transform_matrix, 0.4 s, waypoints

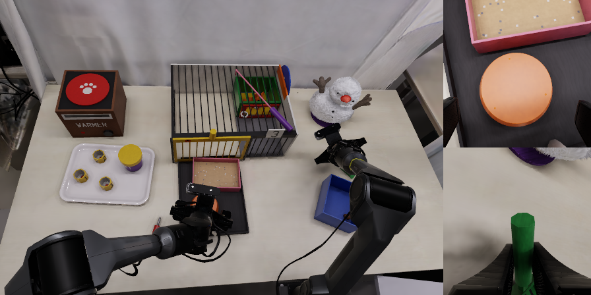R 454 -504 57, 50 -44 -75, 18 -79 58, 16. L 237 -37 72, 49 -12 -86, -23 -97 0, 99. Camera 3 3 867, 48 -11 -87, -3 -99 10
right matrix: 0.849 0.181 0.496 0.454 0.424 -0.793 -0.437 -0.504 0.314 0.582 -0.750 0.057; gripper: 0.016
left matrix: 0.840 -0.234 0.490 0.237 -0.203 -0.972 -0.117 -0.037 0.504 -0.001 -0.864 0.072; gripper: 0.099

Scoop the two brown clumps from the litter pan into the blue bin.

right matrix: 0.850 0.169 0.499 0.457 0.427 -0.776 -0.465 -0.507 0.308 0.608 -0.731 0.056; gripper: 0.000
left gripper: 0.100
